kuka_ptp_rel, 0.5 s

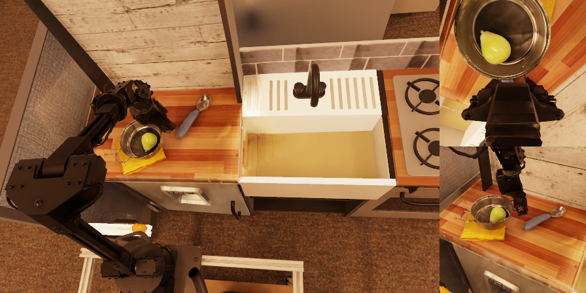R joints 6 14 25 -10 48 -113, 317 8 65, 9 -12 -99, 82 57 1, 38. Camera 8 -249 700, 36 18 -92, 8 -98 -16

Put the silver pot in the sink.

PTP_REL {A1 -22.15, A2 -1.48, A3 -1.94, A4 1.23, A5 3.30, A6 -2.19}
GRIP(0.0)
